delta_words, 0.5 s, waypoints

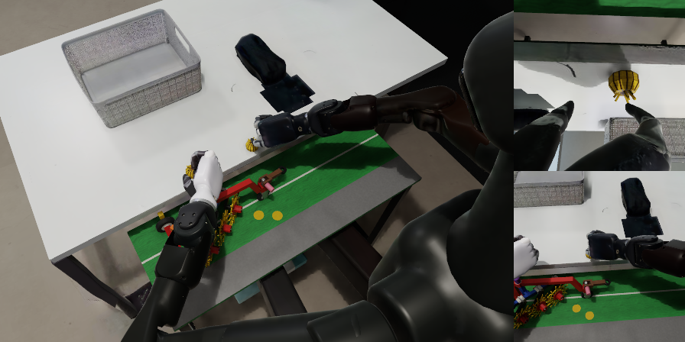R 16 840 665, -39 70 59, -83 1 -56, 56, tips 1 78 170, -1 147 184, -14 93 121, -32 100 124, -51 106 119. L -153 775 505, -66 48 58, 66 0 75, 35, tips -4 95 164, -4 152 169, 12 111 112, 28 109 113, 48 110 110. Camera 882, 0 84 55, 100 0 0

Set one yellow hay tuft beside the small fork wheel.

R right 0 tipaway 0 open 5t500500500i500500500 L right 102 down 73 near 31 tipnear 3 cw 13 close 35t500499500i500500500m500500500r500500500l500500500
